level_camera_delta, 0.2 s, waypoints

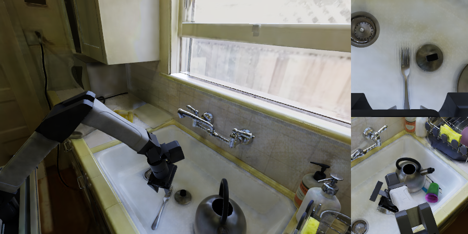R -32 581 471, 17 93 33, 94 -6 -33, 39. Camera 699, 2 46 89, 100 -4 0

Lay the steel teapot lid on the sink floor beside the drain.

R497529488495497507501
